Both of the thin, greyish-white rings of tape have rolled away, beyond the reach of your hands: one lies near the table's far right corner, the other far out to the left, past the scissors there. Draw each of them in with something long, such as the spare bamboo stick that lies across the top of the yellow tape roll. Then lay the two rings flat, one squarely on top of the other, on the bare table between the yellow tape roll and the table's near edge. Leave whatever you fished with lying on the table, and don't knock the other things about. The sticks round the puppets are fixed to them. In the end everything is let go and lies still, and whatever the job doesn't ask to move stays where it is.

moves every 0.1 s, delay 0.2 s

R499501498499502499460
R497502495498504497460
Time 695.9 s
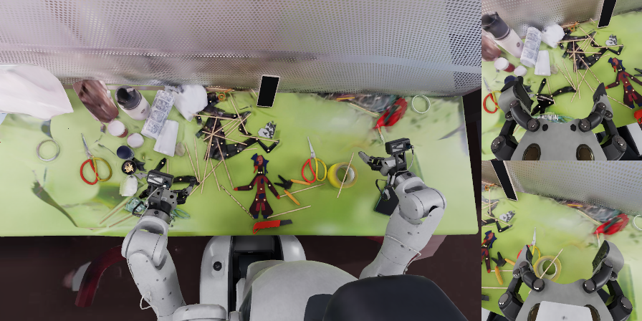C581 R635728294479557579597500526121e629724175 L463723269521556580597500475121e473714147

R491504489497508495460
R488506485495512493460
R483508480494515491464
R480509477493517490479
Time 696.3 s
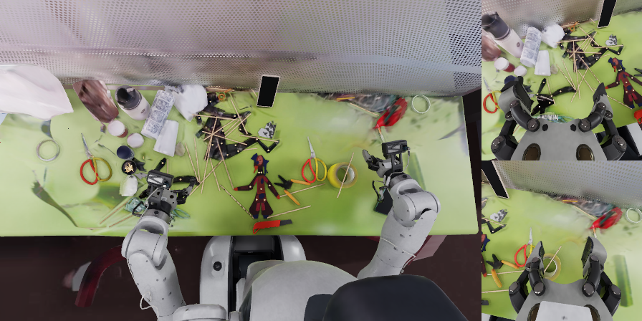C581 R635729291492561579599494515070e626725172 L463723269521556580597500475121e473714147

R476513473494516491493e479500480
R476515471496515491500e478498476
R477524464499512492500
R475529460503510493500
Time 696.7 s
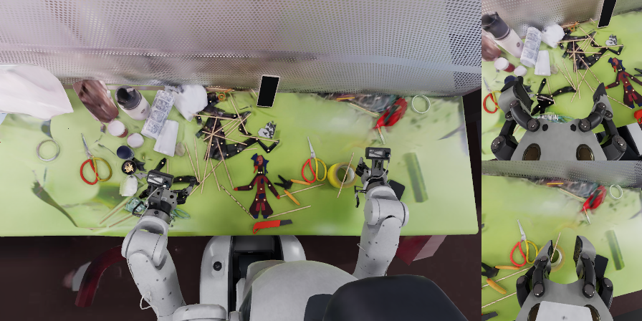C581 R631733282523566572597478490041e617725165 L463723269521556580597500475121e473714147

R478539451505508493500
R477544448507506495500
R482544449504505495500
R484538456503504495500
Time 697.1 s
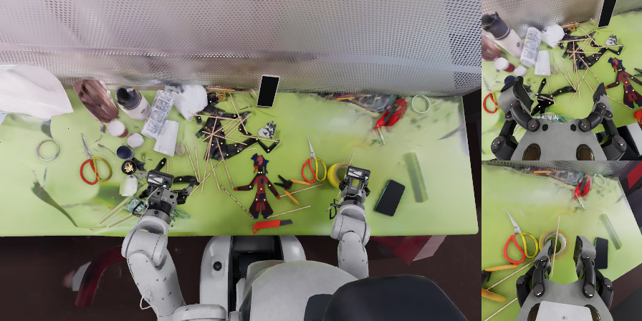C581 R623743266541555573591469472041e610719145 L463723269521556580597500475121e473714147

R489526470503503497500
R492519480501501499500
R497508491e489493493
R499504496e489496496
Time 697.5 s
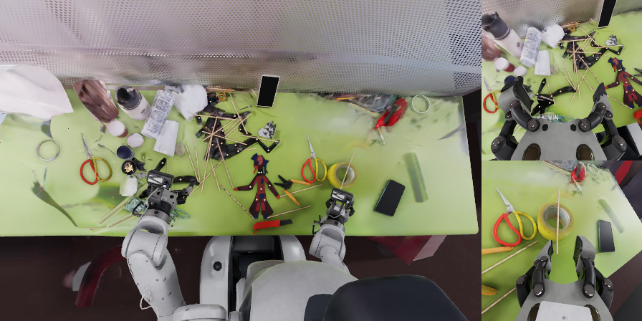C581 R618755252549547573587467464041e608711131 L463723269521556580597500475121e473714147

R501501498
hold
hold
hold
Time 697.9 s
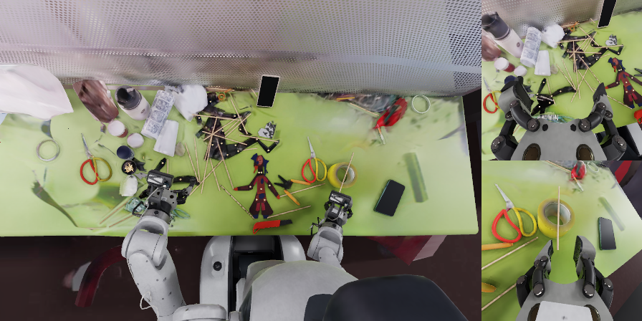C581 R618756250549547574587466464041e606709130 L463723269521556580597500475121e473714147

R500506501499501499493
R500511502499501499493
R501516505
R503519507500502500500e487506510
R503514507500502500487e484504508
R502510505500501500488
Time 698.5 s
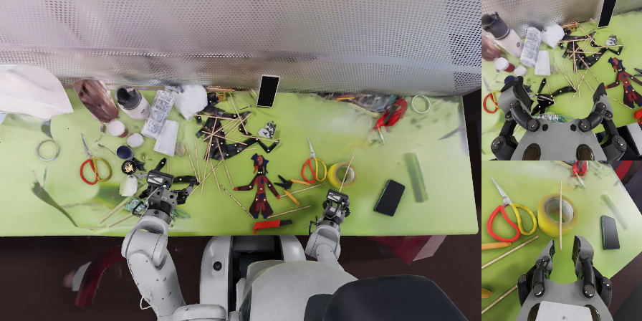C581 R618761251550547573586465464035e605711132 L463723269521556580597500475121e473714147

R502504503501500500471
R501501501500500500477
R500499501500500500490
R500500501e495499500
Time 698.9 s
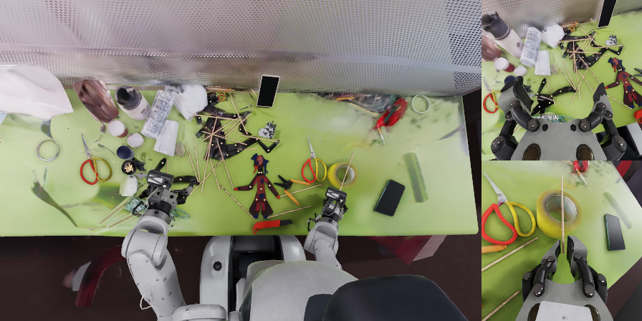C581 R619765253550547572586466462007e601712134 L463723269521556580597500475121e473714147

Re495499500
hold
R500496499
R500491500
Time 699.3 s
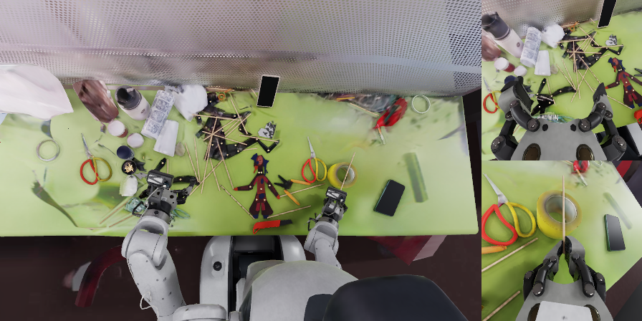C581 R619765253550547572586466462003e600712134 L463723269521556580597500475121e473714147

R505483503499499499498
R511478506497498498499
R526474514495496494498
R538473521493494492498
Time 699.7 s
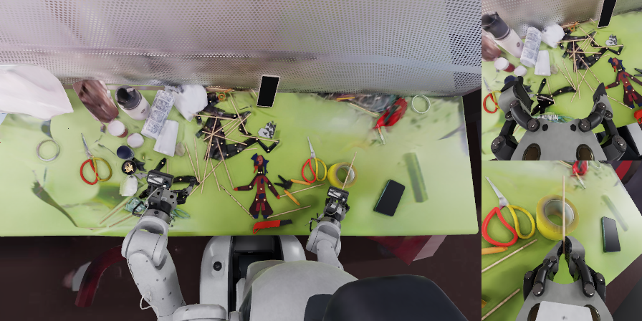C581 R620760254550548572586464464003e601712134 L463723269521556580597500475121e473714147

R552473528491492489499
R560474532489491487499
R564474534489491485498
R564473536489490485498
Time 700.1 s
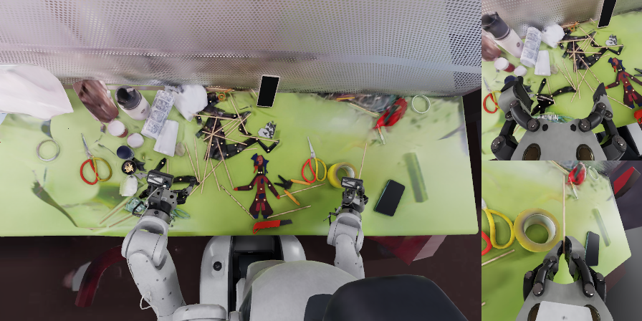C581 R635753262548554570584450481003e610716140 L463723269521556580597500475121e473714147

R564476535488490486498
R565475535489491486498
R565479536489491485499
R564483538488491485499
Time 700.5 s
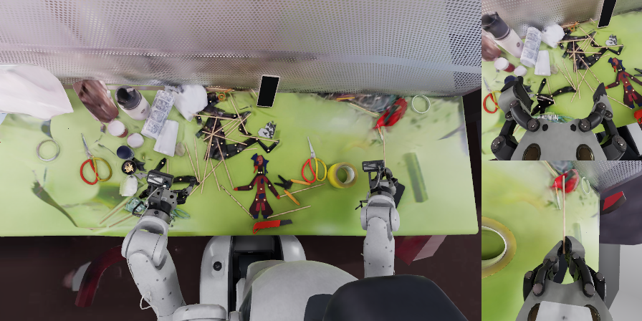C581 R659745275547558567574433505003e628721155 L463723269521556580597500475121e473714147

R563489540487490486498
R562491542488490486499
R562494541488491486499
R561496542487491486499
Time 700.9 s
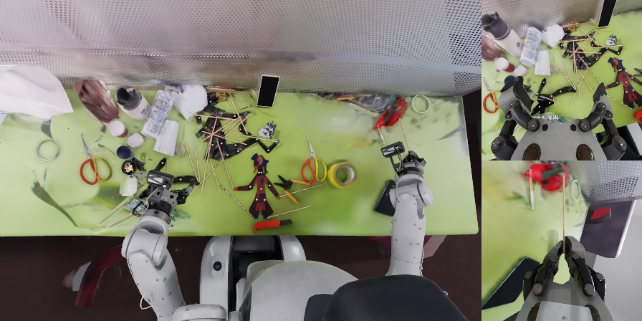C581 R683742291549561563558424529003e647716173 L463723269521556580597500475121e473714147

R562496542486490486499
R562496542486491486498
R557494536489493488498
R548494531490494490499
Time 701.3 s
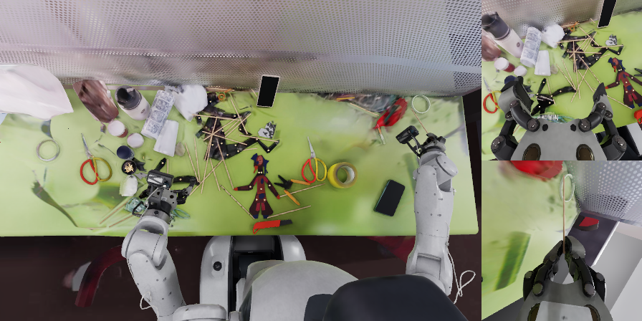C581 R706743308551563559536423552003e659705192 L463723269521556580597500475121e473714147

R535495521493496493499
R522495515496498496499
R510497508
R502498503
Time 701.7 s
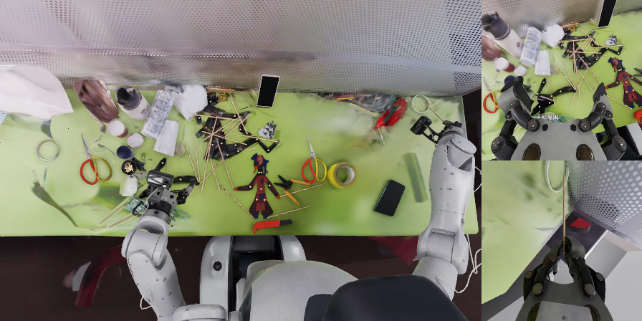C581 R723742319554564555521427565003e662694209 L463723269521556580597500475121e473714147

hold
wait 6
R500503501
R499507502
R495513502500499501498
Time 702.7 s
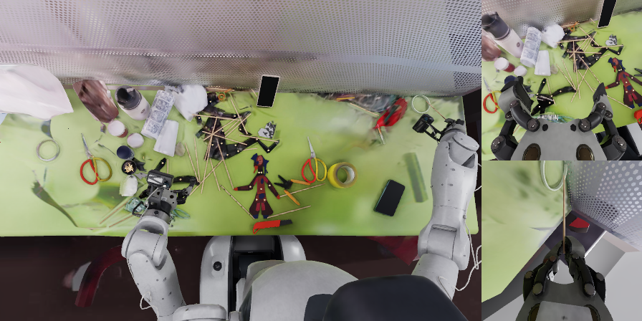C581 R724742320554564555520427565003e661692212 L463723269521556580597500475121e473714147

R493516502
R494515496499499501499
R493513493
R493509489
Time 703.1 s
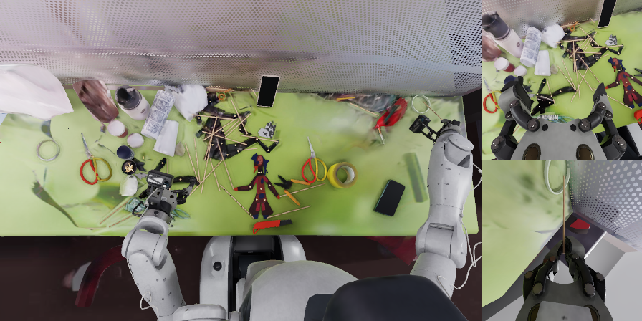C581 R723746321554564555520427565003e660693212 L463723269521556580597500475121e473714147

R493506487
R492504483499498500498
R491503479
R491501476498498500498
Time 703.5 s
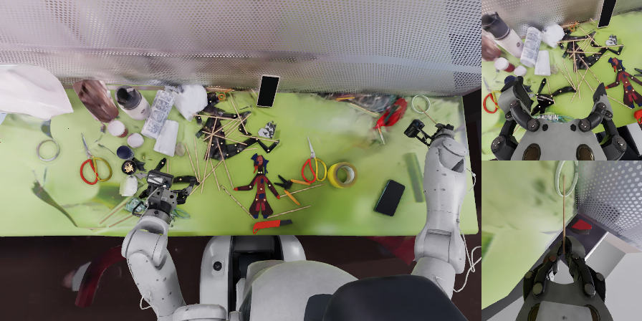C581 R719749317553564556520427565003e661696207 L463723269521556580597500475121e473714147

R489501475
R487502472498498500498
R484502469498497501498
R484501466498497501498
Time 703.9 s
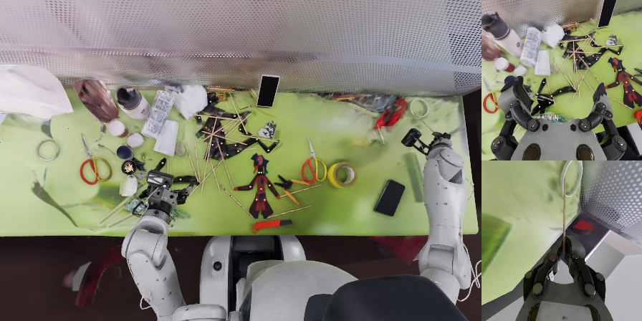C581 R715749308551565556519428566003e665697195 L463723269521556580597500475121e473714147

R484501465498497500498
R484502466498497500498
R483502466498497500498e511483467
R483502466498498500498e509482468
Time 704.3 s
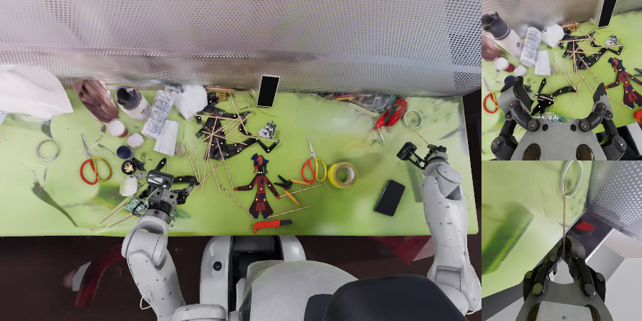C581 R708749295548567557518429568003e670695181 L463723269521556580597500475121e473714147

R483502466497497500498
R482502466
R482503466
R480504466
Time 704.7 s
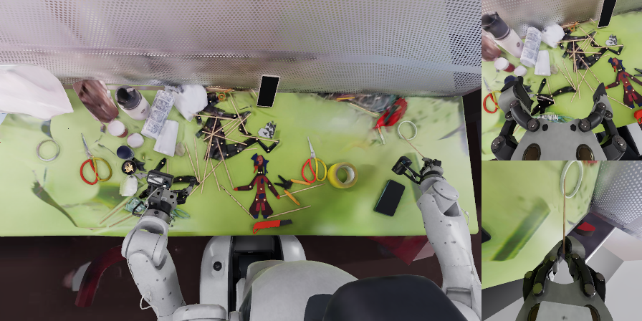C581 R701748282546568558516430570003e672690168 L463723269521556580597500475121e473714147

R480504466
R480504466
R481504467
R485504474
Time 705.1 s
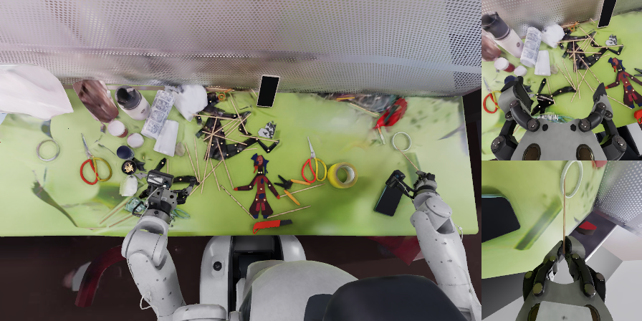C581 R694748270546568558515430570003e670689156 L463723269521556580597500475121e473714147

R490504481
R495504489
R498503494
R500503497
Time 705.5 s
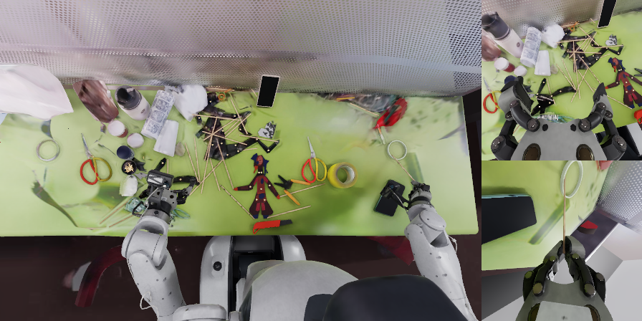C581 R688748261546568558516430570003e666688148 L463723269521556580597500475121e473714147

R500503498
R500503498
R500503498
R500503498
R500503498
R500503498
R501499499
R501494500
R498484502500499501498
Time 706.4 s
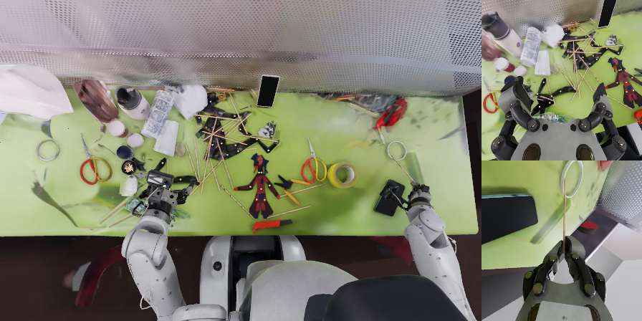C581 R688748261545568557516430570003e666688147 L463723269521556580597500475121e473714147

R495476505501497502498
R481471508503494506498
R468470508504491509498
R452473507505487513498
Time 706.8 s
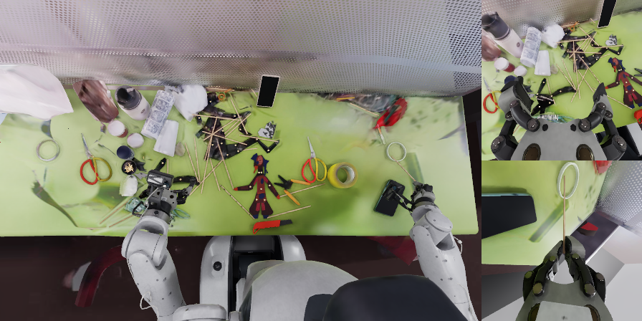C581 R686743261541571558516432571003e666687146 L463723269521556580597500475121e473714147

R441476506505484516498e500487489
R436479505504483517498e503485492
R436481505504483516498
R433486506505483517498
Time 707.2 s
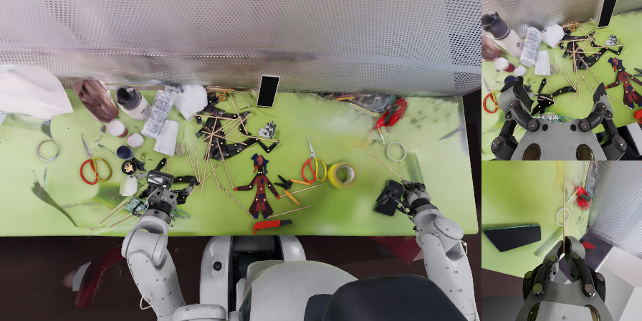C581 R664734263512573567517432571003e665685142 L463723269521556580597500475121e473714147

R433490506505483517498
R431496507504482518498e512492514 L502500500500501499500
R430499508505482518498e516493522 L504499500499501498500
R431504507504482517498 L509499500497503494460
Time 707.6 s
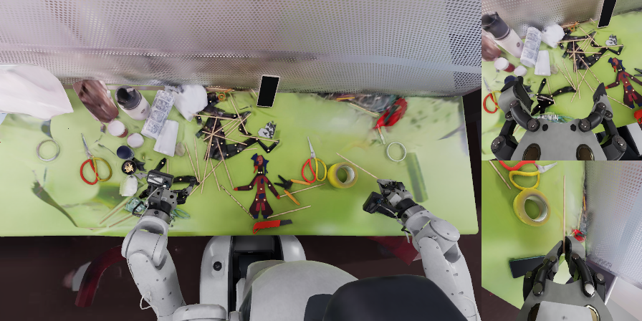C581 R636729265476568570517432572003e667683144 L463723269521556580597500475121e473714147

R431504507504482517498 L515497501497505491460
R430503508504482517498 L519496501495507488460
R430504508504482517498 L523495501494508485460
R431503508505481517498 L524495501494509485463
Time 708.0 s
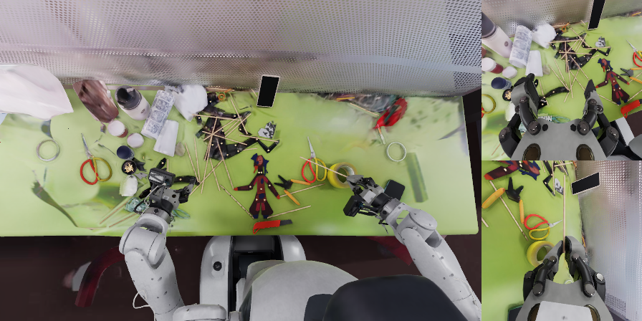C581 R606731267442552563518433572003e672682156 L468722269532556576594488469083e470714149

R431502509505481517498 L525496501494509485478e473493510
R429498513506482519498 L526495501494509485492e470490508
R427495514506483521498 L526497500493510485500
R436496513505486518498 L525497500493509484500
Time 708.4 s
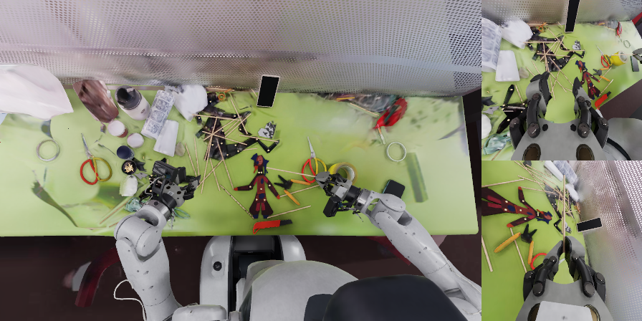C581 R578734268416532544514434574003e670693174 L479720269554552566584463460041e461713154

R444496511504488515498 L525496501494509484500e479492513
R462497508503492511498 L526496501494509485500e476490512
R475497507502495507498 L525498499492509485500
R489498505501498503498 L526496500493509484500
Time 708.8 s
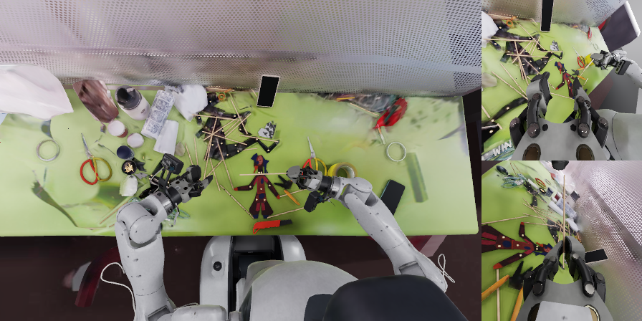C581 R554734271404509527515434574003e654711186 L490717269574542553566441454041e453711159

R497497503 L526496501494509485500e488496518
R501497502 L523496501495508486500e486493516
R501497501 L519498500494508488500
R501498501 L514499500496505492500
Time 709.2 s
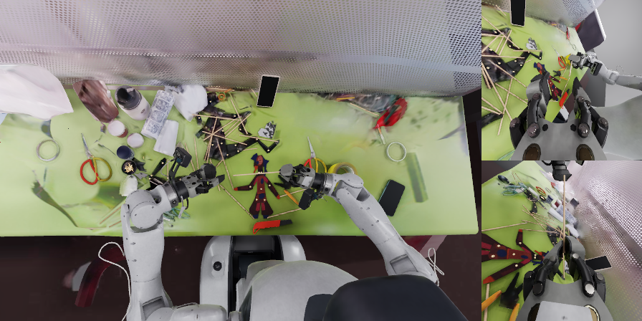C581 R549734272403505524515435574003e650714189 L501715269588527539545424453041e449710165

R501497502 L509499501498503496500
R501497502 L505499500499502498500e492495503
R501498502 Le491494501
R501498502
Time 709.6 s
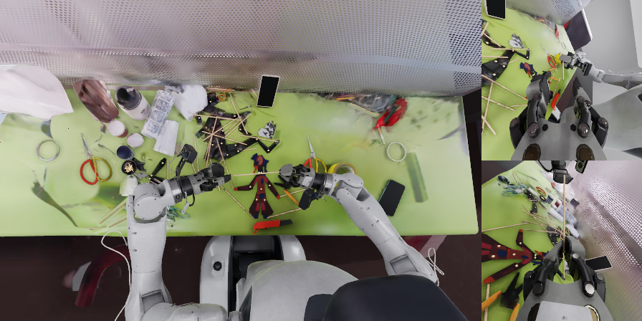C581 R549734272403505524515435574003e650714189 L506714269593519532533418454041e448709169

R501497501
R500497501
R500497502
R501498502
R501498502
R501498502
R501498501
R501498501
R501498501
R501498501
R500498501
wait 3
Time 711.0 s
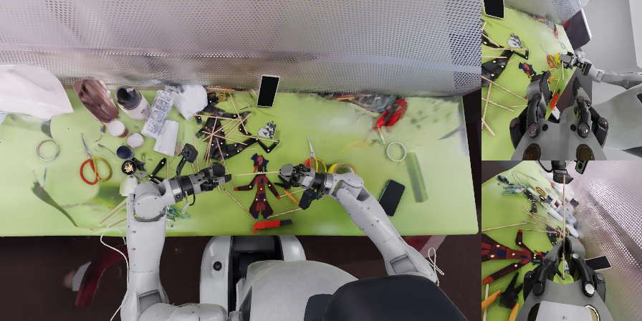C581 R550734272403505524515434574003e650714189 L506714269593519532533417454041e446708169

hold
L504502500500499500494
L509504499500499500494
L517506498
L521507498500499501500e504503498
L521506499500500501487e505503499
L519506499500501500487
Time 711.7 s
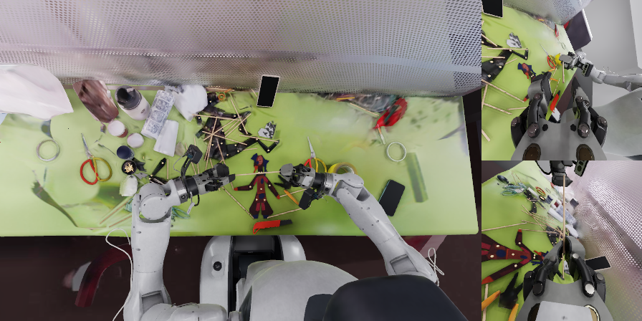C581 R550734272403505524515434574003e650714189 L510716269592520533534418455035e447709168

L514504502500500499492
L510502502
L505500501500500500478
L502499501501500500478
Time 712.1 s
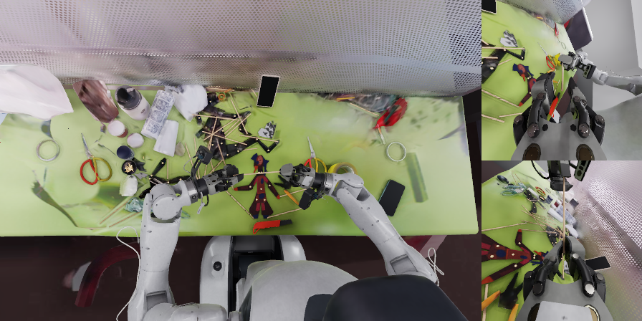C581 R550734272403504524515434574003e650714189 L517719269592520533534417455023e449711168

L500499501501500500489
hold
hold
hold
